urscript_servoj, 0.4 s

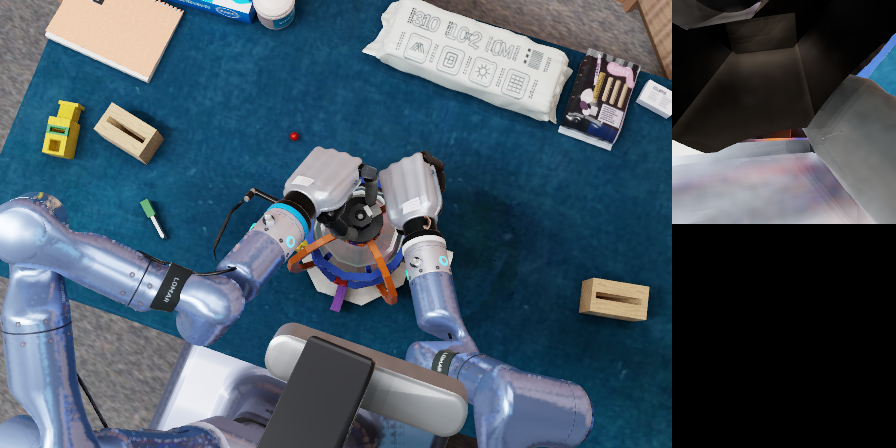R joints 101 -70 -9 -107 -12 57 -50, 481 -57 202, 14 -15 -98, 72 69 0, 9, tips -22 91 129, -27 119 129, -29 84 76, -47 87 73, -63 88 64. L joints -79 -64 -49 -121 141 -73 -122, 407 13 290, -18 -70 -69, 98 -10 -14, 42, tips 33 77 135, 38 138 133, 36 85 76, 53 87 71, 71 91 66. Camera 214 -22 1363, 16 6 -99, 35 -94 0
servoj([1.7663, -1.2230, -0.1632, -1.8677, -0.2073, 0.9882, -0.8696]) # right
rq_move(231) # right
set_thumb([-0.022, 0.091, 0.129]) # right
set_index([-0.027, 0.119, 0.129]) # right
set_middle([-0.029, 0.084, 0.076]) # right
set_ring([-0.047, 0.087, 0.073]) # right
set_little([-0.063, 0.088, 0.064]) # right
servoj([-1.3731, -1.1245, -0.8610, -2.1139, 2.4577, -1.2699, -2.1380]) # left
rq_move(145) # left
set_thumb([0.033, 0.077, 0.135]) # left
set_index([0.038, 0.138, 0.133]) # left
set_middle([0.036, 0.085, 0.076]) # left
set_ring([0.053, 0.087, 0.071]) # left
set_little([0.071, 0.091, 0.066]) # left

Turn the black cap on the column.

servoj([1.7679, -1.2257, -0.1646, -1.8659, -0.2054, 0.9828, -0.8712]) # right
rq_move(255) # right
servoj([-1.3733, -1.1267, -0.8555, -2.1129, 2.4593, -1.2697, -2.1368]) # left
rq_move(131) # left
set_thumb([0.033, 0.078, 0.135]) # left
set_index([0.038, 0.137, 0.133]) # left
